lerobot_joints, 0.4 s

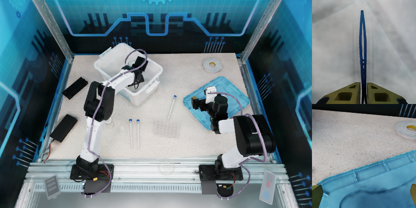R joints 4 90 21 46 -7 -5, 382 -253 87, 90 20 -38, 23 -97 3, 93. L joints -25 132 104 -37 -24 -41, 516 142 54, 53 22 -82, 37 -93 -1, 4. Camera -169 0 953, 50 0 -87, 0 -100 0
{"right_j1.pos": 4.3, "right_j2.pos": 89.7, "right_j3.pos": 21.0, "right_j4.pos": 46.1, "right_j5.pos": -7.1, "right_j6.pos": -5.1, "right_grip.pos": 100, "left_j1.pos": -24.9, "left_j2.pos": 132.1, "left_j3.pos": 104.1, "left_j4.pos": -37.0, "left_j5.pos": -24.3, "left_j6.pos": -40.9, "left_grip.pos": 5}

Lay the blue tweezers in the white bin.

{"right_j1.pos": 4.3, "right_j2.pos": 89.7, "right_j3.pos": 21.0, "right_j4.pos": 46.1, "right_j5.pos": -7.1, "right_j6.pos": -5.1, "right_grip.pos": 100, "left_j1.pos": -24.5, "left_j2.pos": 133.9, "left_j3.pos": 101.3, "left_j4.pos": -31.0, "left_j5.pos": -24.4, "left_j6.pos": -40.3, "left_grip.pos": 0}
